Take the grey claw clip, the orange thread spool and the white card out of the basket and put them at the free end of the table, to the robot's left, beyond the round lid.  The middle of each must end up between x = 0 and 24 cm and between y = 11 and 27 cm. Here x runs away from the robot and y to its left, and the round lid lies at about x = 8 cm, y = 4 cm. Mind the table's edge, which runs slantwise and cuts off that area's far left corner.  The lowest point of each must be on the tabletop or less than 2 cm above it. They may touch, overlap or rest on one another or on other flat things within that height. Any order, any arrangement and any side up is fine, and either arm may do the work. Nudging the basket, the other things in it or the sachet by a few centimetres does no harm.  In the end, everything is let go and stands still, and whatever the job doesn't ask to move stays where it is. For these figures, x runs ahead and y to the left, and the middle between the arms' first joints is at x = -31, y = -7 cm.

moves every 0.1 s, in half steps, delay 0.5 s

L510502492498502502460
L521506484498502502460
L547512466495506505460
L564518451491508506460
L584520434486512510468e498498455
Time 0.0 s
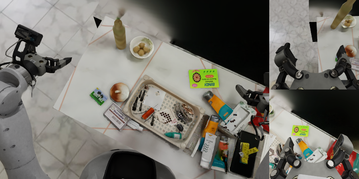C578 R599679297491557581599500511121e575674179 L433676323534557574591499458121e427671206

L596524424484516511482e492496454
L602528422483518513495
L602526422483518513500
L605524420483520513500e497498481
L602524422481518513500e491498492
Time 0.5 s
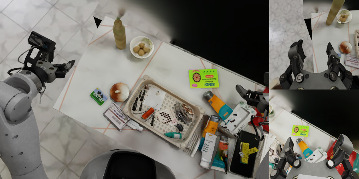C578 R599679297491557581599500511121e575674179 L442678316535563570589501455058e429671201

L602526422481520515500
L604524422483520513500
L609526427484518511500
L605534430483520515500e344448692
L589544448486522520500e414446687
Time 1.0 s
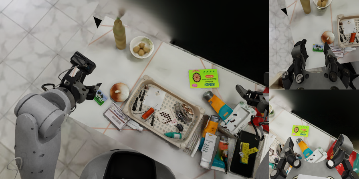C578 R599679297491557581599500511121e575674179 L467685296535577553582503443047e428670196

L578546464492522519500
L572540475492514511500
L563536481493510507500e542492557
L542526492495506505500e529490542
L527516495497504504500
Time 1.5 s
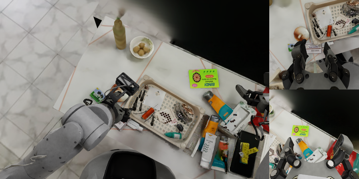C578 R599679297491557581599500511121e575674179 L495694276532589532572500431047e413666217

L514506499
L506502499e502496511
Le498494510
hold
hold
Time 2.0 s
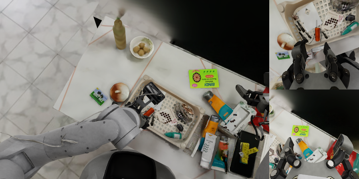C578 R599679297491557581599500511121e575674179 L509702272528593525566500425047e416662235

hold
L506516501497498507500
L514530503492498513500
L520540504487498516500
L517542507487496516500
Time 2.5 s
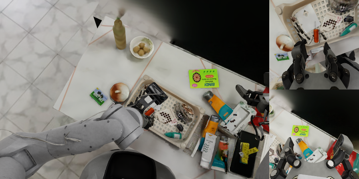C578 R599679297491557581599500511121e575674179 L510702272528593525566500425047e419661238

L513536508489496514500
L507530503493498507500e517482530
L504524503
L498520502
L500518500e497486518
L501518496e496480524
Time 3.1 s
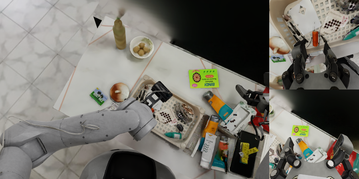C578 R599679297491557581599500511121e575674179 L513711272517597516568500427047e424658245

L497514504
L498514502
L500514500
L500510498e499484518
L501504496e499484518
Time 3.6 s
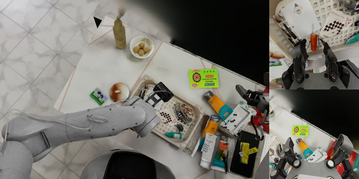C578 R599679297491557581599500511121e575674179 L514717272516598514569499428047e426655249

L497500506
hold
hold
hold
hold
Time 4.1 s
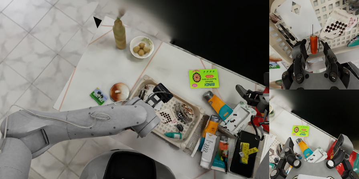C578 R599679297491557581599500511121e575674179 L514719272515598514569499427047e426653252

L500500500502502500460
L500500500502502500460
L500498500500500500466
L502498500500500500483
L502498500500500500483
L500498498500500500483
hold
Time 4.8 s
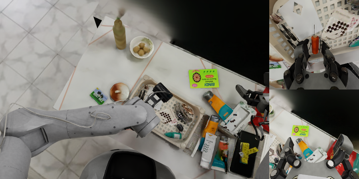C578 R599679297491557581599500511121e575674179 L513720273515598515568500427018e426652253

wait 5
L500488500
L500476500
L501452504
L501434504e495458538
L490422512e482446543
L472422521502500500490
L443446532502492500490
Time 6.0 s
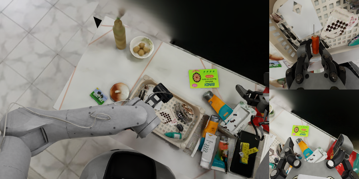C578 R599679297491557581599500511121e575674179 L513717272515598514568500427018e425650254

L425466541502488498490
L399488550500484500490e410458493
L390498555500484500490e403454484
L378502563502482500490
L379502561500480500490
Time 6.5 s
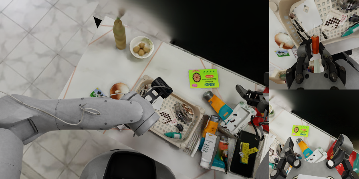C578 R599679297491557581599500511121e575674179 L509702274514598514569500428018e420642260

L377504558500480500490
L379504559500480500490
L379508557500480500490
L383508557500482500490
L400526546500488500490
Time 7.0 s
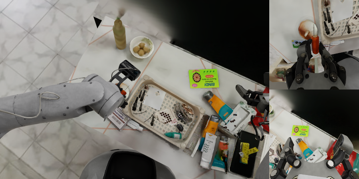C578 R599679297491557581599500511121e575674179 L480700289512598517579500439018e398633254

L415542541500492500490
L443560524
L462566517
L483562505
L492556499
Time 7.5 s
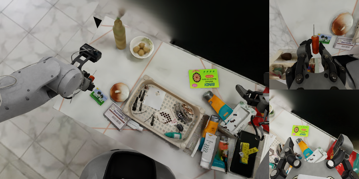C578 R599679297491557581599500511121e575674179 L452702303511598519587500450018e384627245

L500538498
L500526498
L502512500
L500506500
hold
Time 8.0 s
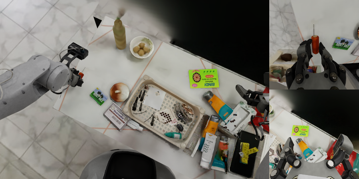C578 R599679297491557581599500511121e575674179 L443717307510598519588500452018e383629242

hold
hold
hold
L500502498500500500524
L500502500500500500524
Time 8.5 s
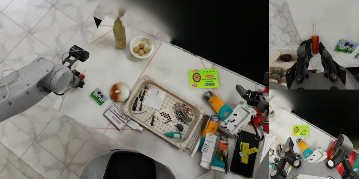C578 R599679297491557581599500511121e575674179 L443720307510598518588500452018e384630243

L500500500500500500519
hold
hold
hold
hold
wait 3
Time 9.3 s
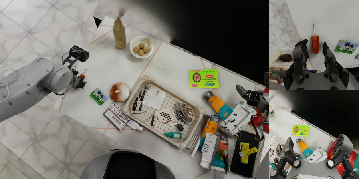C578 R599679297491557581599500511121e575673179 L443720306510598518588500452040e384630243

hold
R487504493498496500460 L500488500
R472508487494494497460 L500474500
R442518475487486493460 L498448502
R417524464481478492460 L497428504
R397530454476470489468 L481412503509496498500
R384532448472464487482e551480477 L464404499515490495500
R378534444468460486495e569476491 L434418492522486492500
R383538441467458482500 L415434486524484492500
R390540449470462484500 L393452476524482492500
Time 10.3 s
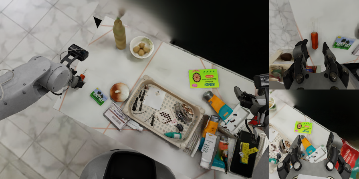C578 R589682292486565575598498520064e577673177 L443712306510598517588500452040e380625240

R396544456474466487500e554478537 L388458477526482491500
R419548466479472490500e557476533 L389468473522482494500
R447552470484476489500 L399474473517484495500
R465538481489486494500 L419480477513488496500
R474526489493492497500e529484520 L432482481509490498500e511432472
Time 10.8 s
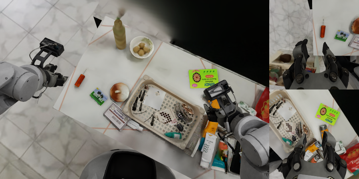C578 R560692278475585547586497551046e585670176 L427692304515591538593501463040e370607226

R489512496e541476518 L456488486504494499500e511452486
R504506499 L467492492504496501500
R506502501 L484496497
Re514492503 L493502497
Re512492502
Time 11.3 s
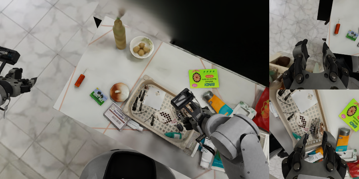C578 R545702271473591531576501565046e592667182 L405684300515583554597499474040e367585210

hold
hold
hold
R504514503496502497500
R506528503493506495500
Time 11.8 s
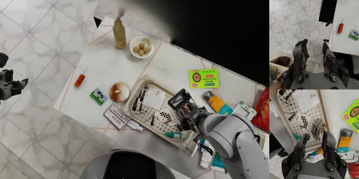C578 R545703271474592530576500565046e597664185 L401683299514582556597500476040e368580208

R506538503491508492500e514490525
R502540502491508492500e521484530
R510536502492506490500
R506520503495502495500
R500516502e520484514
R498516500e526478513
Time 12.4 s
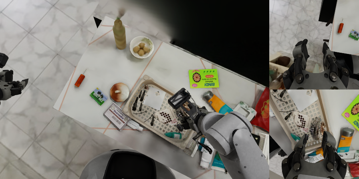C578 R546706271477593528578500563046e597664186 L401684299514582556597500476040e368580208

R506518499
R504516501
R502516500
R500514498e517484509
R499516496e520480512
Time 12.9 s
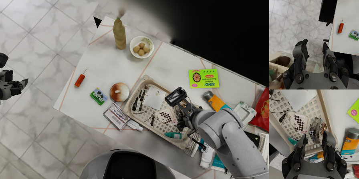C578 R546714272481595525580500560046e601661191 L401684299514582556597500476040e368580208

R506510501
R504506501
hold
hold
hold
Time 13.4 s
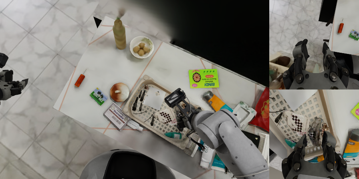C578 R546717272481595525580500560046e603659192 L401684299514582556597500476040e368580208

R500500500500500500460
R500500500500500500460
R500500500500500500465
R500500500500500500465
R500500500500500500465
